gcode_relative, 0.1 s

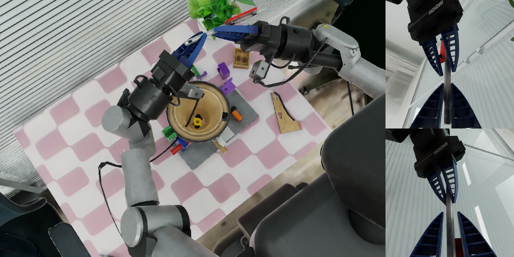R 480 -106 324, 56 78 28, -34 -10 94, 24. L 488 -60 331, 21 -94 27, 78 -1 -63, 12. Camera 153 208 1120, 20 -15 -97, -59 -81 0

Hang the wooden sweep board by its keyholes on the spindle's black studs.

T1 G91 G1 X-6.3 Y-8.1 Z-2.5 A0.0 B0.0 C0.0 S25.1
T2 G91 G1 X0.0 Y0.0 Z0.0 A0.0 B0.0 C0.0 S0.0
